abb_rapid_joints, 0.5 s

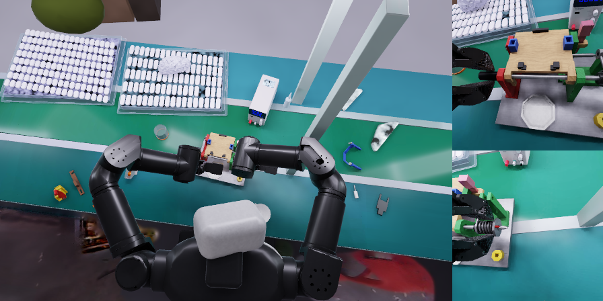R joints -93 -17 110 -96 94 -69 16, 443 -66 108, 25 -3 -97, -95 18 -25, 27. L joints 79 149 50 -114 60 57 15, 482 154 106, 51 -1 -86, -85 14 -50, 18. Camera 49 -5 1389, 34 2 -94, 5 -100 0
T_ROB_R: MoveAbsJ [-92.9,-17.3,110.3,-95.7,94.2,-68.7,15.9], vmax, fine, tool0;
T_ROB_R: g_MoveTo 26.6;
T_ROB_L: MoveAbsJ [79.1,149.3,49.5,-114.2,59.7,56.9,15.0], vmax, fine, tool0;
T_ROB_L: g_MoveTo 17.9;

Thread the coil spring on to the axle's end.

T_ROB_R: MoveAbsJ [-94.7,-15.2,112.1,-91.8,98.3,-67.5,4.5], vmax, fine, tool0;
T_ROB_R: g_MoveTo 0.0;
T_ROB_L: g_MoveTo 0.0;
